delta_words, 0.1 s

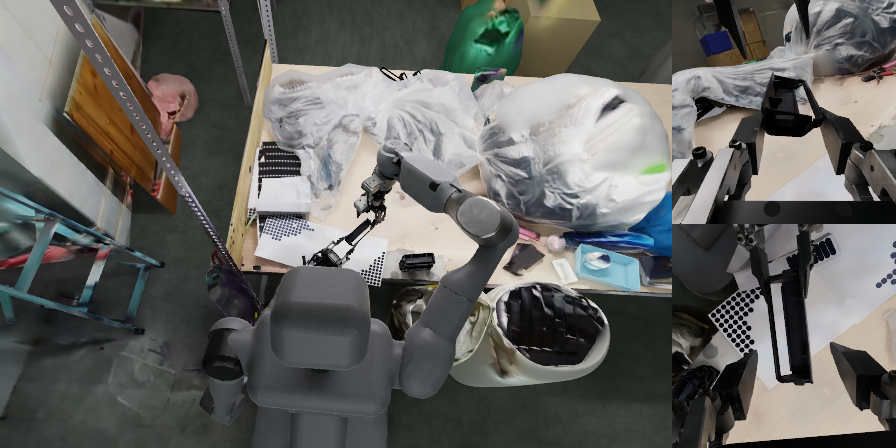R 127 1117 588, -19 96 -19, -70 0 71, 61. L 84 1174 545, 71 -1 70, 68 29 -68, 41. Camera 1342, 2 89 46, 100 -2 0

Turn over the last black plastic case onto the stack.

R left 1 down 1 tipaway 0 open 1 L up 2 tipnear 16 tipright 17 close 10
